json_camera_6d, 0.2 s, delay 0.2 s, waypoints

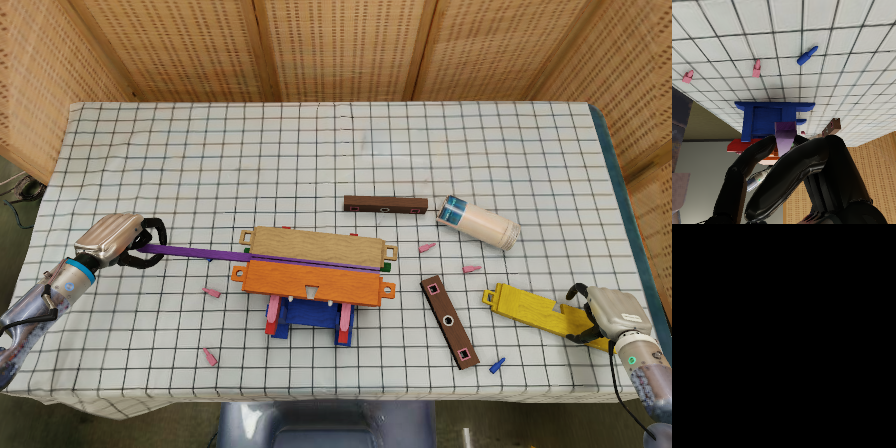R 468 187 782, -51 29 81, 26 -84 47, 73, tips -27 88 124, -39 147 137, -40 85 90, -52 87 72, -66 87 59. L -327 50 746, 74 30 60, 8 -92 37, 15, tips 14 98 105, 39 114 134, 33 85 81, 45 87 64, 61 89 53. Camera 850, -1 -38 -93
{"right": {"position": [0.468, 0.187, 0.782], "rotation": [-0.823, -0.448, -0.351, 0.260, -0.844, 0.469], "gripper": 0.073, "thumb": [-0.027, 0.088, 0.124], "index": [-0.039, 0.147, 0.137], "middle": [-0.040, 0.085, 0.090], "ring": [-0.052, 0.087, 0.072], "little": [-0.066, 0.087, 0.059]}, "left": {"position": [-0.327, 0.050, 0.746], "rotation": [-0.670, 0.229, 0.706, 0.077, -0.925, 0.373], "gripper": 0.015, "thumb": [0.014, 0.098, 0.105], "index": [0.039, 0.114, 0.134], "middle": [0.033, 0.085, 0.081], "ring": [0.045, 0.087, 0.064], "little": [0.061, 0.089, 0.053]}}

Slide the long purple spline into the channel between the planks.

{"right": {"position": [0.469, 0.187, 0.782], "rotation": [-0.822, -0.450, -0.350, 0.262, -0.843, 0.469], "gripper": 0.078, "thumb": [-0.027, 0.089, 0.123], "index": [-0.039, 0.146, 0.137], "middle": [-0.040, 0.085, 0.090], "ring": [-0.052, 0.087, 0.072], "little": [-0.066, 0.087, 0.059]}, "left": {"position": [-0.322, 0.047, 0.744], "rotation": [-0.667, 0.225, 0.710, 0.078, -0.927, 0.367], "gripper": 0.000, "thumb": [0.014, 0.098, 0.106], "index": [0.039, 0.113, 0.134], "middle": [0.033, 0.085, 0.081], "ring": [0.045, 0.087, 0.064], "little": [0.061, 0.089, 0.053]}}
